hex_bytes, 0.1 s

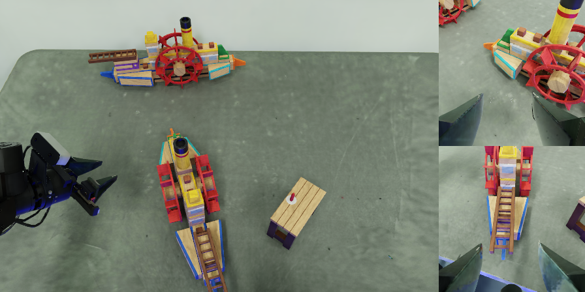R 24 563 101, -28 51 81, 94 -1 33, 51. L -218 561 342, 57 54 61, 73 0 -68, 45. Camera 708, 0 81 58, 100 0 0

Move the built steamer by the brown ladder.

7FC7E48507FD7FC81568C800800800800800800789
